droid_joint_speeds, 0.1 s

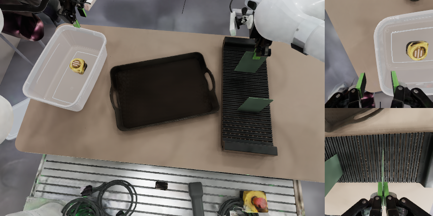R joints -19 24 39 -92 -20 105 -64, 625 -277 285, -5 -10 -99, 100 -1 -5, 2. L joints -12 32 13 -73 -7 105 102, 716 371 288, 0 -1 -100, -98 19 0, 51. Camera 162 -2 889, 36 4 -93, 11 -99 -1

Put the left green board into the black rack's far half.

[-0.07, -0.03, 0.01, -0.11, 0.00, 0.07, -0.02, 1.00, -0.01, 0.00, 0.01, 0.00, 0.01, 0.00, 0.00, 0.40]
